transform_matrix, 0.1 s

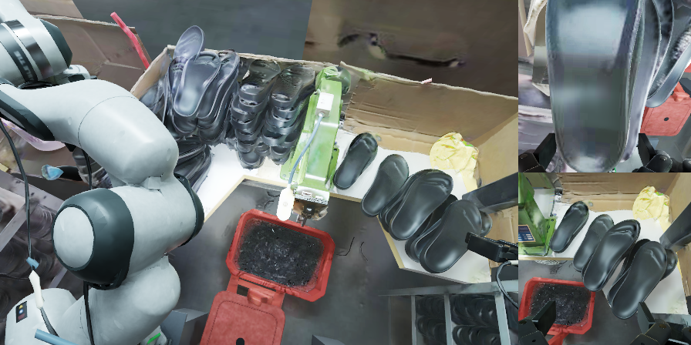R 344 -408 389, 47 0 -88, -4 -100 -2, 89. L 435 531 285, -36 -14 -92, 9 -99 12, 89. Camera 175 19 923, 40 7 -91, 18 -98 0
right matrix: 0.881 -0.037 0.471 0.344 -0.044 -0.999 0.004 -0.408 0.471 -0.024 -0.882 0.389; gripper: 0.089
left matrix: 0.930 0.087 -0.358 0.435 0.037 -0.989 -0.143 0.531 -0.367 0.119 -0.923 0.285; gripper: 0.089

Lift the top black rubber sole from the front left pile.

left matrix: 0.934 0.060 -0.353 0.429 0.023 -0.994 -0.108 0.537 -0.357 0.092 -0.930 0.274
